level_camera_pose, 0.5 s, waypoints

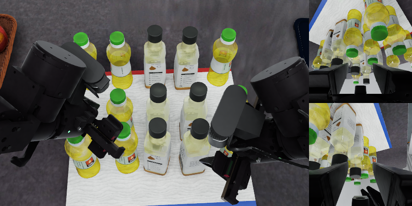R 89 532 228, -54 81 23, -40 -1 -91, 40. L -79 522 281, 40 80 44, -73 0 68, 49. Camera 760, 0 86 51, 100 0 0
R522633307446581523460499409040 L480631320540580544427500568049

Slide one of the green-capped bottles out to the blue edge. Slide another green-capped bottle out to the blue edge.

R534631317441580512480500402050 L486631321541580544427500568050
